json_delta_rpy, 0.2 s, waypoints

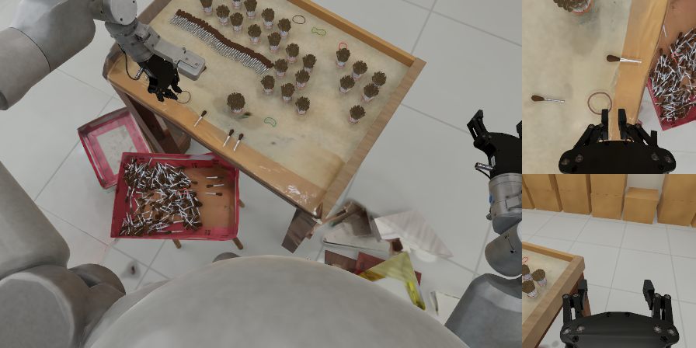R 568 -231 199, 95 15 -27, 16 -99 1, 69. L 438 418 53, 2 -26 -97, -100 -1 -2, 12. Camera 114 41 791, 29 13 -95, 42 -91 0

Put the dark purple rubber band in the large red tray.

{"left": {"position": {"x": 0.8, "y": 4.4, "z": 0.1}, "rotation": {"roll": 0.2, "pitch": 0.3, "yaw": 1.0}}}
